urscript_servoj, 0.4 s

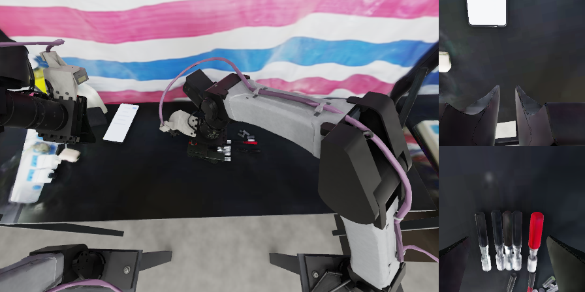R joints 44 130 105 -52 -14 -43, 323 28 22, -1 32 -95, 100 -1 -1, 87. L joints 5 75 65 -54 6 11, 281 324 152, 45 -6 -89, -13 -99 0, 18. Camera 57 -2 551, 46 2 -89, 2 -100 -1
servoj([0.7717, 2.2664, 1.8269, -0.9035, -0.2431, -0.7566]) # right
rq_move(0) # right
servoj([0.0916, 1.3103, 1.1389, -0.9353, 0.1045, 0.1929]) # left
rq_move(203) # left

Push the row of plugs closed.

servoj([0.7724, 2.2900, 1.8092, -0.8826, -0.2455, -0.7553]) # right
rq_move(1) # right
rq_move(204) # left
